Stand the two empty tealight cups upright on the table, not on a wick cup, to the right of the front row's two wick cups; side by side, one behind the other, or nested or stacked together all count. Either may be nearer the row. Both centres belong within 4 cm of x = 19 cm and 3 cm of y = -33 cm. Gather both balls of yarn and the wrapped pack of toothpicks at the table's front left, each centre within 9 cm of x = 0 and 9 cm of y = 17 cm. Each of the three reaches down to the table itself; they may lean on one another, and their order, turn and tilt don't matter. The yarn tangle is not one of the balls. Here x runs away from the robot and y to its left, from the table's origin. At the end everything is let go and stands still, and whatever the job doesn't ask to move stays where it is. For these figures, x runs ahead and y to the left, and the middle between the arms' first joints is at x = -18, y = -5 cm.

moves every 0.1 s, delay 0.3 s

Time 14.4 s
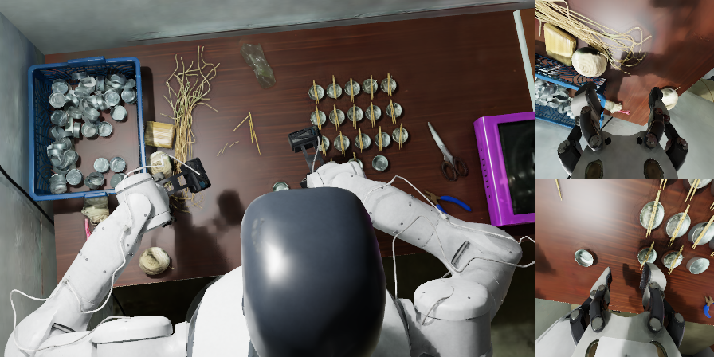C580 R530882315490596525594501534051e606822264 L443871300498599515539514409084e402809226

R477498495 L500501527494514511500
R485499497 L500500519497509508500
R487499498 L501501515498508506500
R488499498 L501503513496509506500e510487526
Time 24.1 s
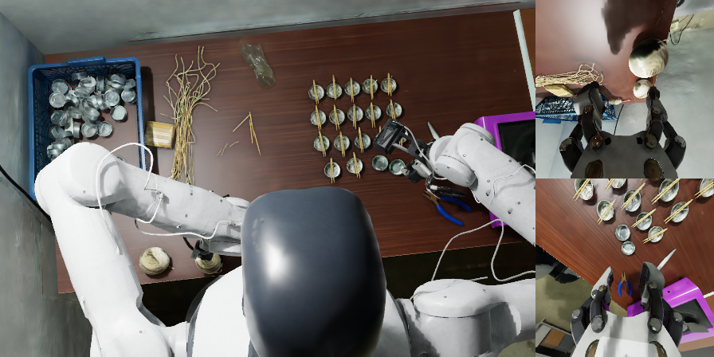C580 R580864320476596513555503584046e642782252 L464872280469595501491498400076e428758290

L488504533
L489504533
L488504533501500501500
L488504534501500502500
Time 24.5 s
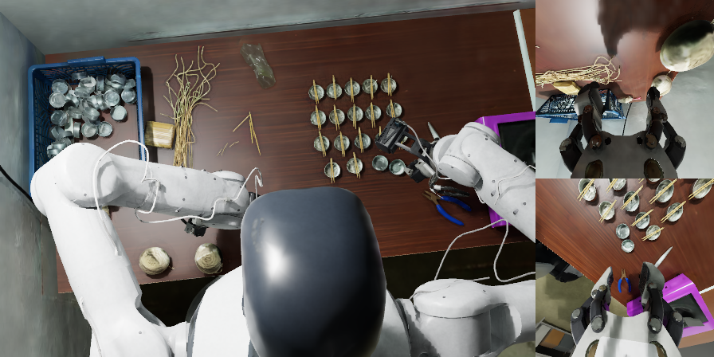C580 R581861320476596513555502584046e643779251 L459874294466594501491498400076e427757290

L488505533e498510500
L489505532501500502500e498512499
L489505531
L490505531
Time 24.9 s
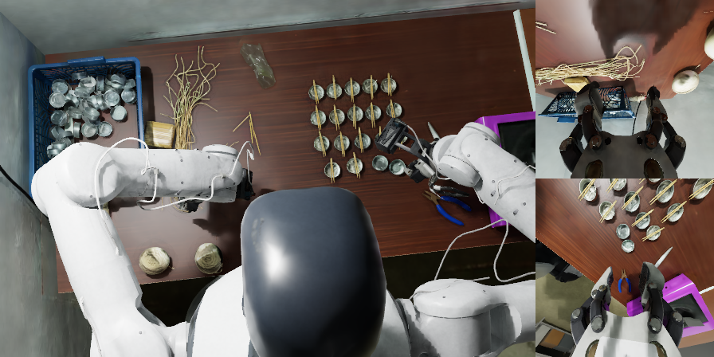C580 R581861320476596513555502584046e643779251 L454875307465593502491498400076e428757290

L489505532500500501500
L489504532500500502500
L490504531
L493503519
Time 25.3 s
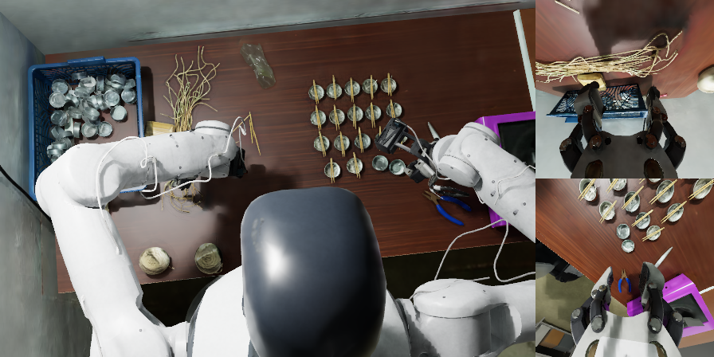C580 R581861319476596513555502584046e643779251 L449877320463593502491498400076e428761290

L494503515500499501500e502511500
L495504515e503512500
L495504516500500501500
L496503513
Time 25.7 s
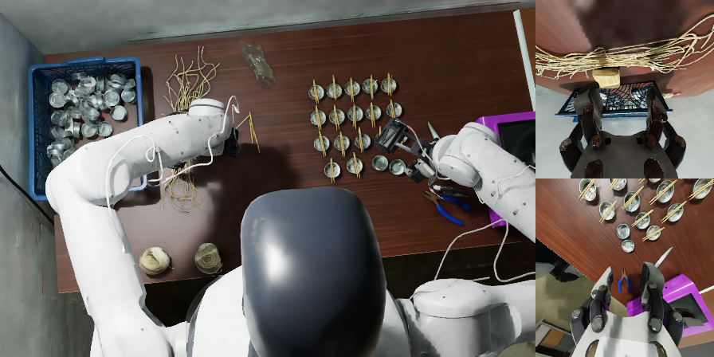C580 R581861319476596513555502584046e643779251 L446878330461592502491499400076e431763291

L497502510
L497502508
L497502506
L498502505
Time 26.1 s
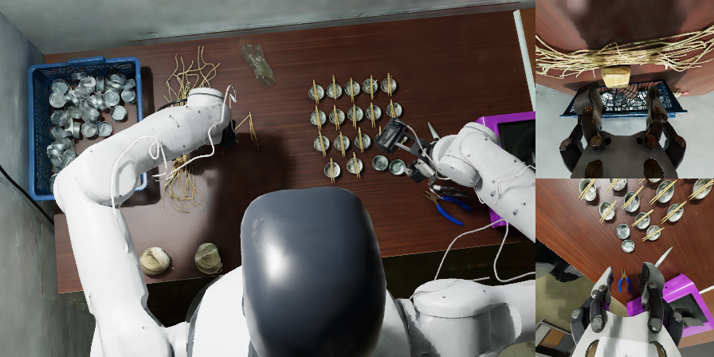C580 R581861320476596513555502584046e643779251 L444879336460592502491498400076e433767292

L498501505
L499501505
L498501505
L499502503
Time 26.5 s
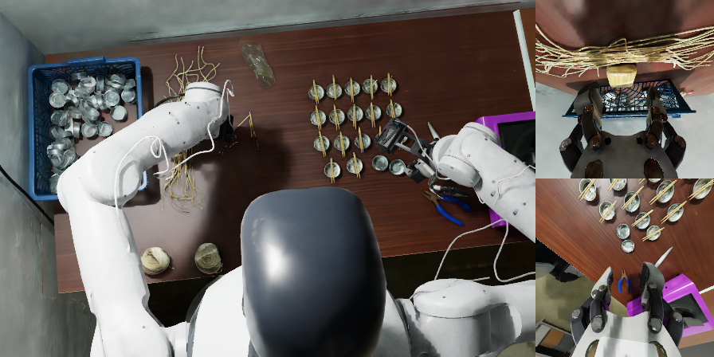C580 R581861320476596513555502584046e643779251 L443879339460592502491498400076e434768292

hold
hold
hold
hold
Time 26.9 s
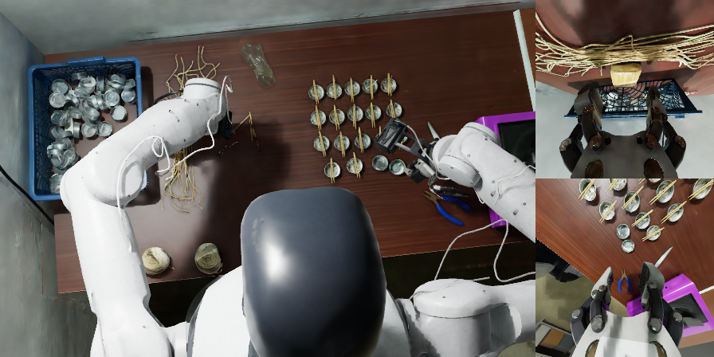C580 R581861320476596513555502584046e643779251 L442880341460591502491499400076e435769292

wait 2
L493510501500499501500
L487520502500498501500
L485522500
L486519499
L489515499
L491513499
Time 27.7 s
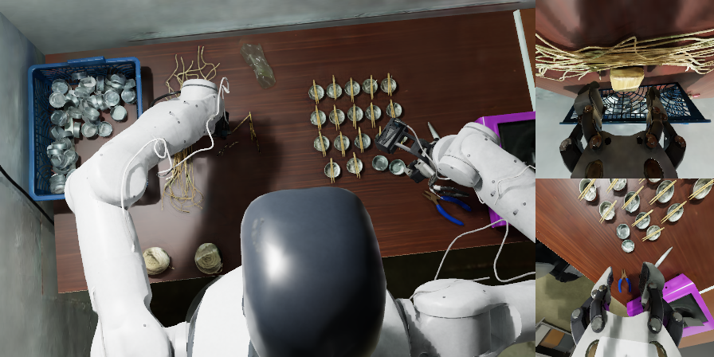C580 R581861320476596513555502584046e643779251 L439885342459591502492498400076e436773292

L495507500500500500475
L498502500500500500475
L500500500500500500484
L499500500500499500489
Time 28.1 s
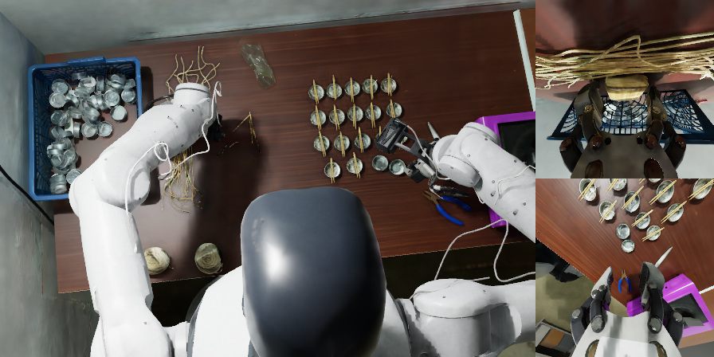C580 R581861320476596513555502584046e643779251 L435890342459591502493498400071e436777291

L499500500500499500489
L500500500500500500489
L509487499
L517475498
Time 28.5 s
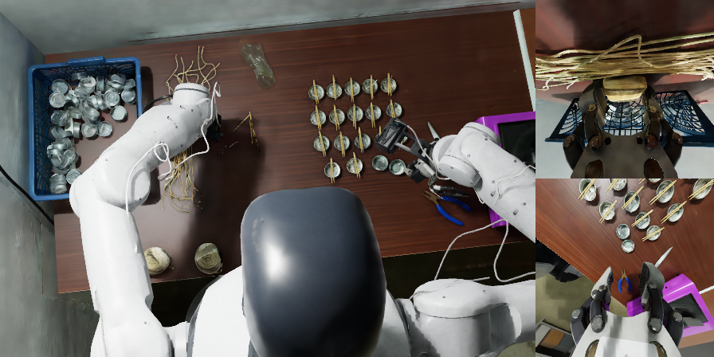C580 R581861320476596513555502584046e643779251 L435891342459591501493498400062e436777291

L520470501
L517473501
L510484501
L503494502
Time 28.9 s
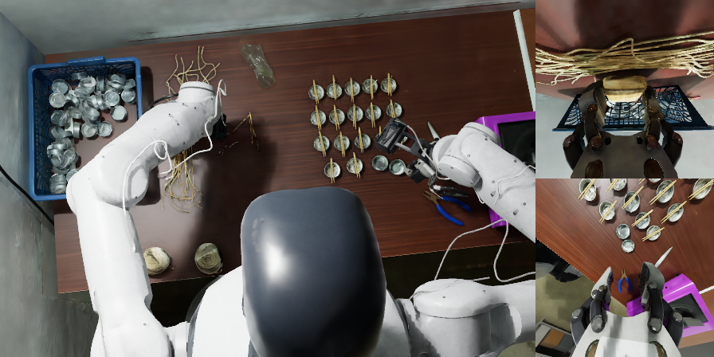C580 R581861320476596513555502584046e643779251 L439885340459591501493498400062e436773291

hold
hold
hold
L500500487500495500490
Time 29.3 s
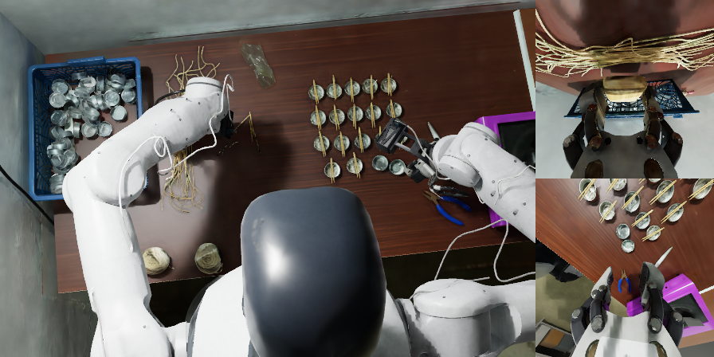C580 R581861320476596513555502584046e643779251 L443879341459591501493498400062e435769292

L501502474500490500490
L503503467500488500490
L504502465500488500490
L503501465499488500490
L503502465499488500490
L503502465500488500490e485502494
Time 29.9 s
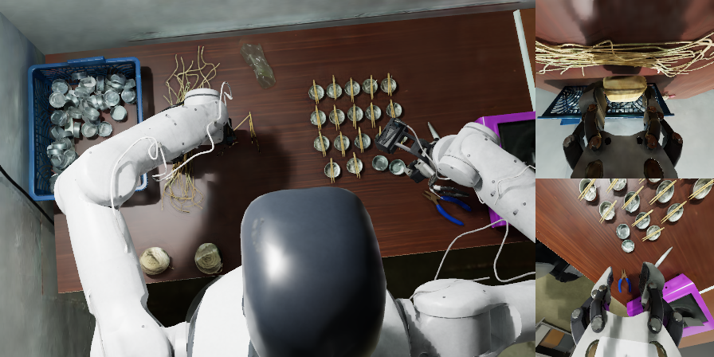C580 R581861320476596513555502584046e643779251 L443880330459591496508499400062e432768291

L503502464500488500490e485502494
L504503463499487499490
L504503464499488499490
L503503464500488500490
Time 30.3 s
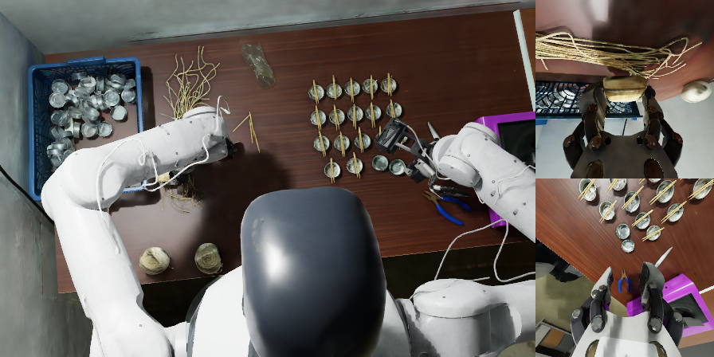C580 R581861320476596513555502584046e643779251 L444881316460591489526499403062e426768289

L503502463499487500490
L503502463499487499490
L503503464500488500490
L503503465499488500490e491500495
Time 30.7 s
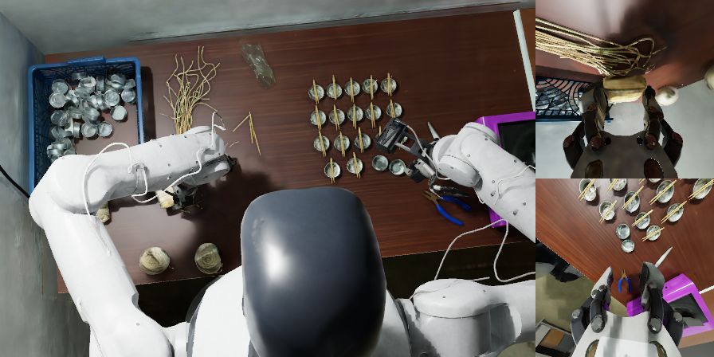C580 R581861320476596513555502584046e643779251 L446882302464591481544499410062e421769287

L503503470499490499490
L500502478500492500490
L501507485500495500490
L501511490
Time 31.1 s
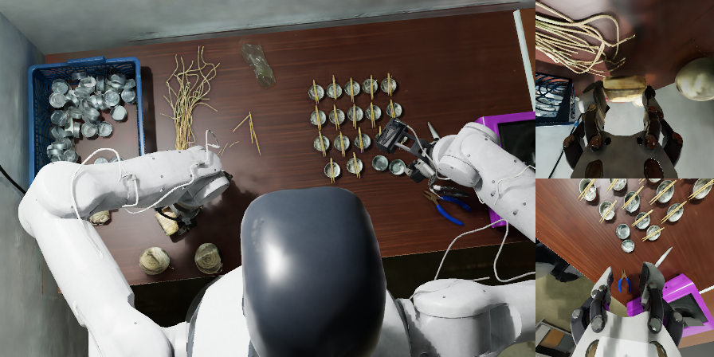C580 R581861320476596513555502584046e643779251 L447883288468591474560498420062e417770284

L500510493499498500490
L500508495
L501507497
L501507498
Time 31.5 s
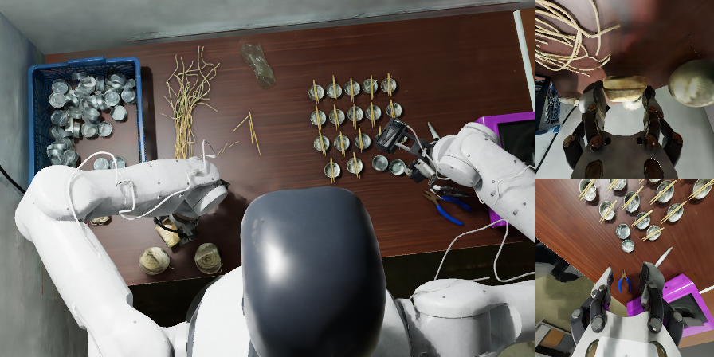C580 R581861320476596513555502584046e643779251 L448886282470591472564498424062e415772283

L500507499
L500507500
L500506500
L500503500501500500514
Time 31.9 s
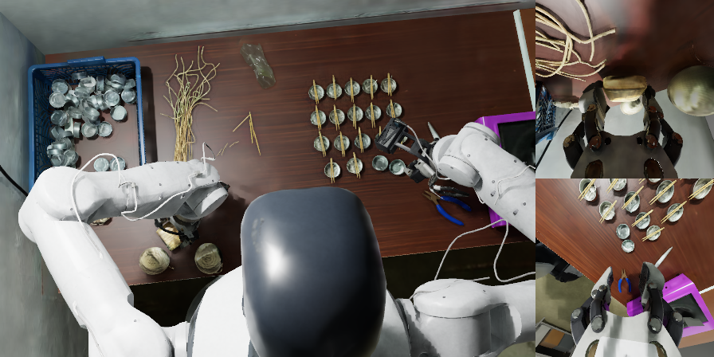C580 R581861320476596513555502584046e643779251 L448889281470591472565498424062e416774283

L500501500500500500510
L500500499500500500507
hold
hold
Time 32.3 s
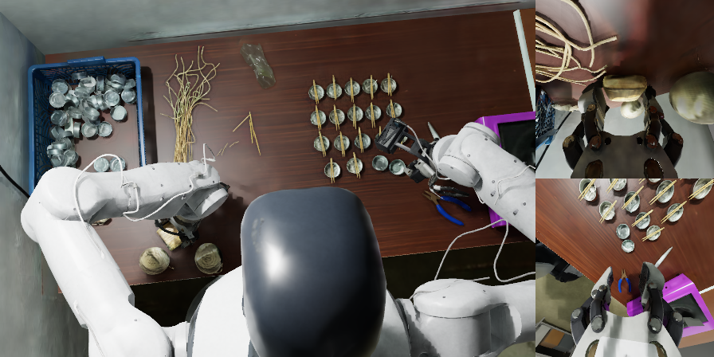C580 R581861320476596513555502584046e643779251 L448891281470591472566498424067e417775283

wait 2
L500487500
L500475500
L501462503
L501454505
L501452508
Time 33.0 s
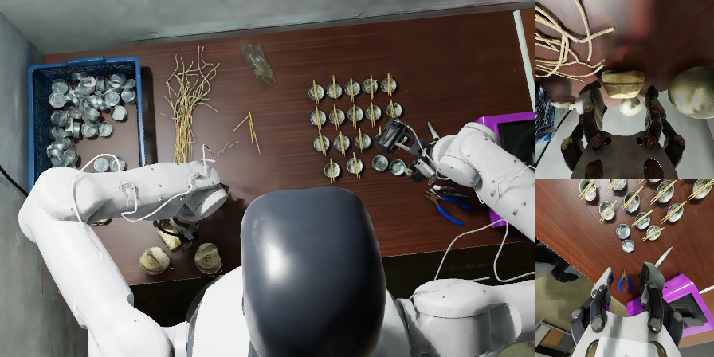C580 R581861320476596513555502584046e643779251 L448888281470591472565498424071e415773282

L501452508
L501462507
L501472506e500473499
L500486503e503481501
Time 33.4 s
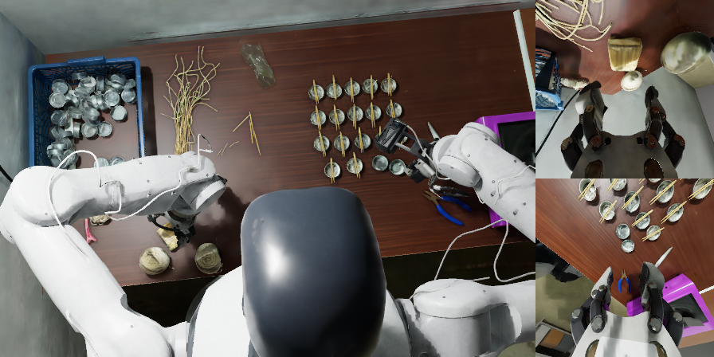C580 R581861320476596513555502584046e643779251 L447870282470591471566498425071e411762281

L499495503
hold
hold
hold
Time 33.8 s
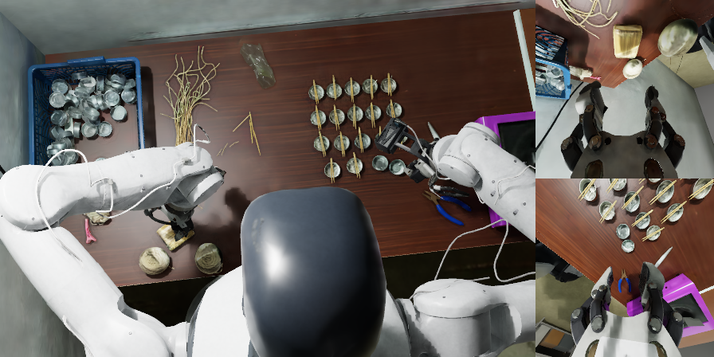C580 R581861320476596513555502584046e643779251 L448861284470591472566499425071e410754280

hold
hold
hold
hold
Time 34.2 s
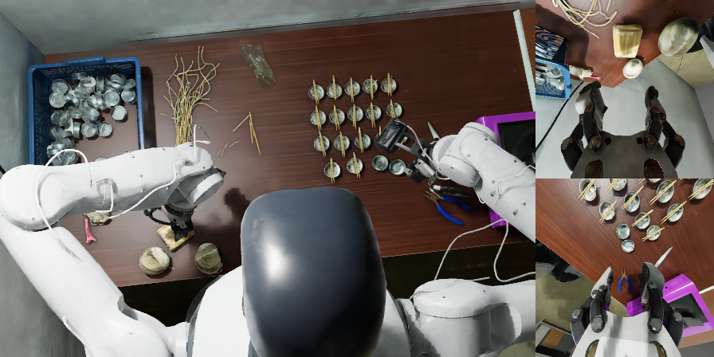C580 R581861320476596513555502584046e643779251 L448860283470591472566499425071e410754280

hold
hold
hold
hold
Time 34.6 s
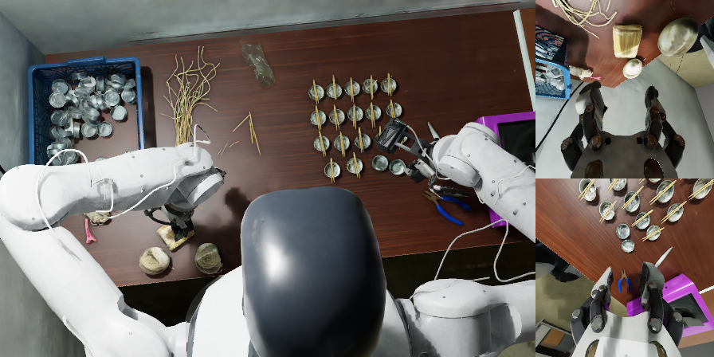C580 R581861320476596513555502584046e643779251 L448860283470591472566499425071e410754280

hold
hold
hold
hold
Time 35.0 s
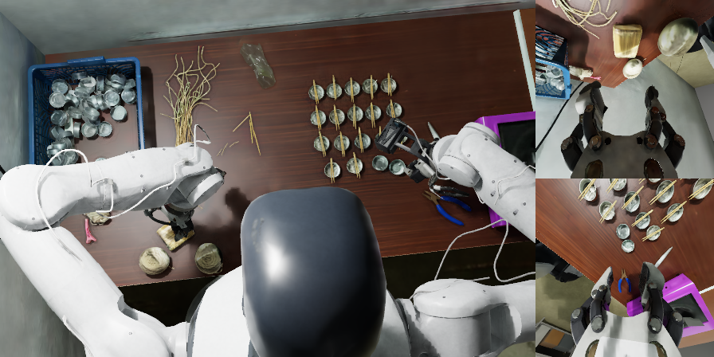C580 R581861320476596513555502584046e643779251 L448860283470591472566499425071e410754280

done
